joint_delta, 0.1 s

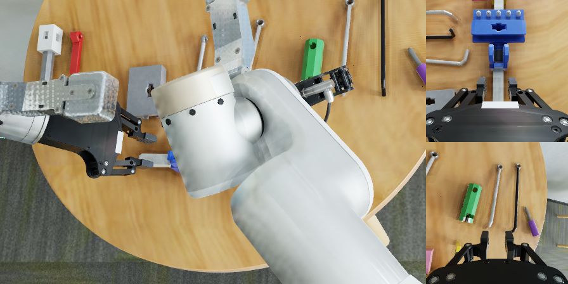R joints 49 10 -54 -69 84 60 -71, 568 -120 83, 50 -23 -84, 17 -92 36, 20. L joints -69 31 93 -57 -32 8 -56, 499 106 54, 1 -51 -86, -100 -1 0, 25. Camera 309 -208 715, 28 31 -91, 10 -95 -29

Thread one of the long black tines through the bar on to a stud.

R553501437576493499544499 L500500500500500500500501
